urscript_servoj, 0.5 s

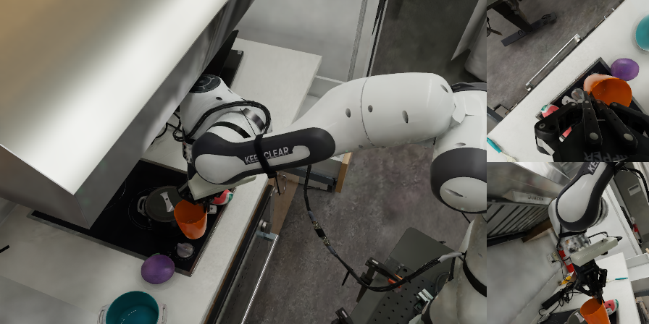R joints 16 10 -2 -110 7 120 37, 573 164 355, -3 10 -99, 45 89 8, 4. Camera 113 606 1243, 40 -51 -76, -79 -62 0
servoj([0.2739, 0.1695, -0.0335, -1.9273, 0.1176, 2.0927, 0.6525])
rq_move(244)

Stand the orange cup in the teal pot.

servoj([0.4051, 0.2888, 0.1018, -1.7469, 0.0740, 2.0443, 0.5382])
rq_move(255)
